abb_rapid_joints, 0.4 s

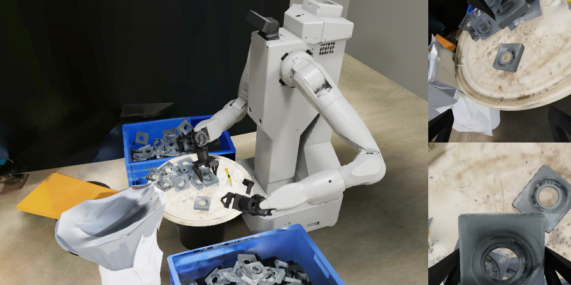R joints -9 -16 39 102 52 -32 89, 398 56 103, -10 36 -93, 98 20 -3, 75. L joints -29 53 5 -105 -2 -33 48, 383 319 162, 31 -81 -50, -83 3 -56, 89. Camera 881 1502 1352, -28 -78 -56, -94 34 0
T_ROB_R: MoveAbsJ [-8.9,-15.8,39.2,102.3,51.9,-31.8,88.8], vmax, fine, tool0;
T_ROB_R: g_MoveTo 75.1;
T_ROB_L: MoveAbsJ [-29.5,52.7,4.5,-104.8,-1.6,-33.0,48.0], vmax, fine, tool0;
T_ROB_L: g_MoveTo 89.2;

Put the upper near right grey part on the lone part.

T_ROB_R: MoveAbsJ [-17.5,-12.2,44.3,93.0,49.1,-26.4,87.2], vmax, fine, tool0;
T_ROB_R: g_MoveTo 54.1;
